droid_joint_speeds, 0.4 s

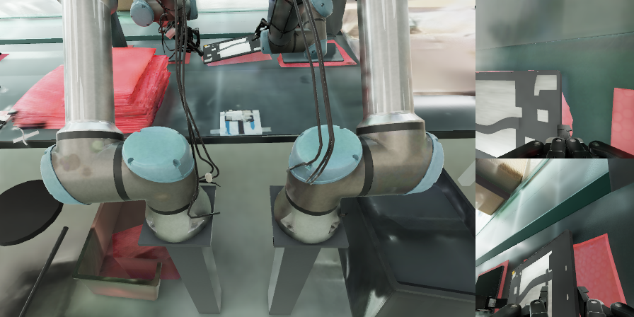R joints -86 -137 -92 0 129 -153, 775 -58 61, 46 66 -59, 7 -69 -72, 37. L joints 95 -39 70 -122 -128 0, 765 183 20, 6 -61 -79, -7 79 -61, 0. Camera -343 -10 565, 68 3 -74, 2 -100 -2

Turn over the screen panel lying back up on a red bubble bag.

[-0.01, 0.01, 0.02, 0.00, 0.07, 0.06, 0.59, 0.00, 0.00, 0.00, 0.00, 0.00, 0.00, 1.00]
